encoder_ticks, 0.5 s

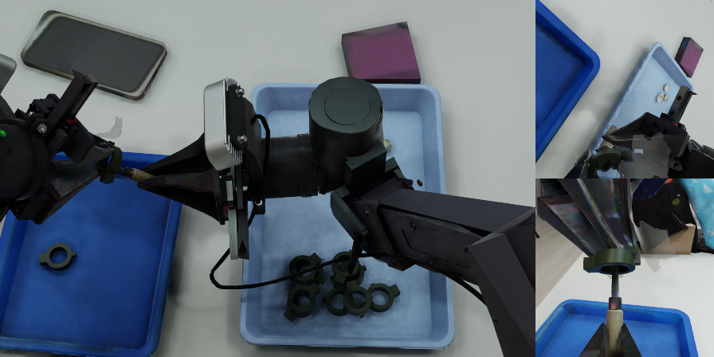R joints 31 134 81 50 -62 -3, 395 109 127, -5 100 -1, 100 5 -3, 10. L joints -12 90 74 -37 22 -57, 394 149 171, 42 -48 -77, 48 -61 63, 25. Camera 12 -18 860, 46 3 -89, 0 -100 -3
2406,3568,2972,2617,1343,2011,10,1916,3069,2892,1625,2300,1402,25

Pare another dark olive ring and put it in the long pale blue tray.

2394,3529,2949,2589,1321,2001,0,1916,3069,2892,1629,2306,1403,0
